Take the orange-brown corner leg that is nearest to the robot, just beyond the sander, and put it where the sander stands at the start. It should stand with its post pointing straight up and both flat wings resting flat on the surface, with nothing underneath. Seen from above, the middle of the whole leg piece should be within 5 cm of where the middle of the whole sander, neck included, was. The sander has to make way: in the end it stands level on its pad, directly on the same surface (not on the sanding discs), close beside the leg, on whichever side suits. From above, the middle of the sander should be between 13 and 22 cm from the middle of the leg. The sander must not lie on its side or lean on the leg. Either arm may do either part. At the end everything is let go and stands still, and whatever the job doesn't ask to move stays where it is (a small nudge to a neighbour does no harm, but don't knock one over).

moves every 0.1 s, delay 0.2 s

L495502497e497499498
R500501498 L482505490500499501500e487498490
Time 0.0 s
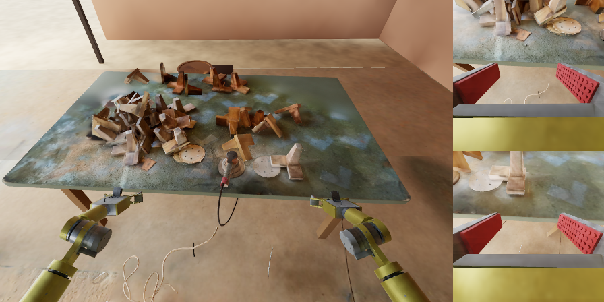C547 R603706375500569572600499501084e610645235 L398702376500567574600499501085e392645234 E500547

R500501498 L462510479499496502500e474496482
L444513468498494503500e462491474
L433512460497494504500e452485468
L426508457497495505500e444478466
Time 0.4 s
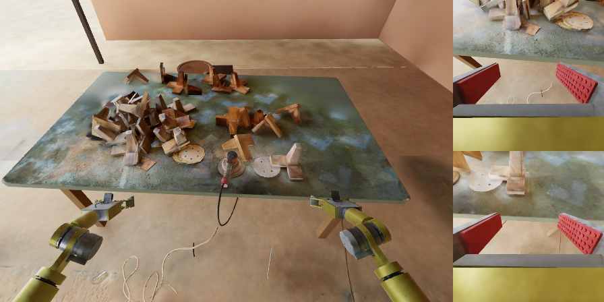C547 R603706375500569572600500501084e610645236 L383706368494569572600500508084e382642227 E500547

L426500456498496505500e440469465
L431492458498497504500e437460468
L441485463498499504500e438452474
L455480470499501503500e441447482
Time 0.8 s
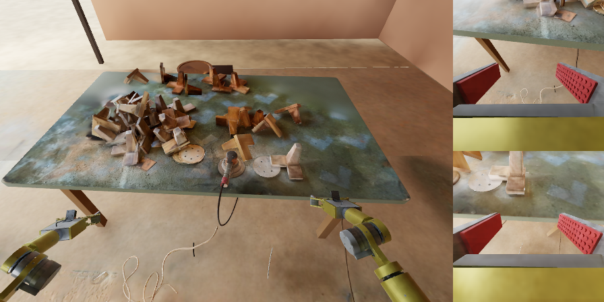C547 R603706375500569572600500501084e610645236 L355707352485570569599505516084e363633216 E500547

L471479477498504501500e446444491
L487480483497506500500e452443500
L502482488497507498500e459446509
L513487491496508498500e467451514
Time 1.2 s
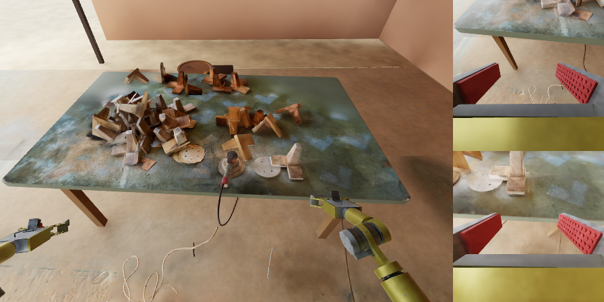C547 R603706375500569572600500501084e610645236 L337699341484571568598507516084e339612210 E500547

L520491493496507497500e474459518
L524495494496507496500e481467518
L521498494497506497500e487476515
L515500496498504498500e493487509
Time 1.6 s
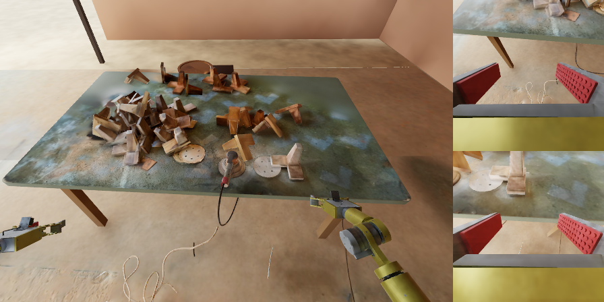C547 R603706375500569572600500501084e610645236 L341693338492575566600503508084e326593214 E500547

L509501497e498495504
L505501498
L504501499
L504501499
